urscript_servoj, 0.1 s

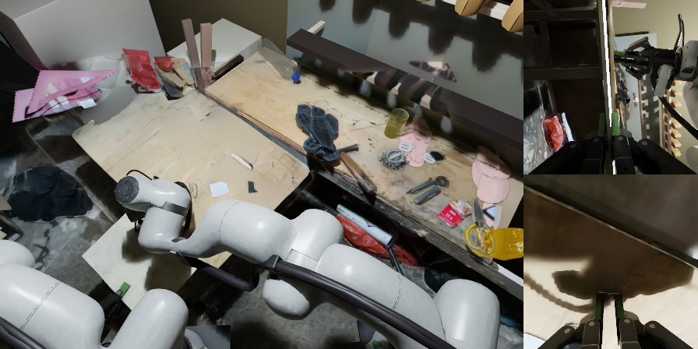R joints 61 68 -3 -52 -17 124 -94, 458 366 16, 29 -6 -96, 26 97 1, 11. L joints 63 64 24 -127 -69 69 107, 195 501 -22, 85 -53 4, -3 3 100, 4. Camera -1 52 1046, 48 1 -88, -3 -100 -2
servoj([1.0619, 1.1822, -0.0454, -0.9115, -0.2892, 2.1610, -1.6403]) # right
rq_move(223) # right
servoj([1.1026, 1.1175, 0.4247, -2.2162, -1.2050, 1.2129, 1.8643]) # left
rq_move(243) # left

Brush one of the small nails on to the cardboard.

servoj([1.0809, 1.1355, -0.0046, -1.0266, -0.2667, 2.1899, -1.5920]) # right
rq_move(222) # right
servoj([1.0753, 1.0966, 0.4158, -2.2521, -1.2080, 1.2303, 1.8775]) # left
rq_move(255) # left
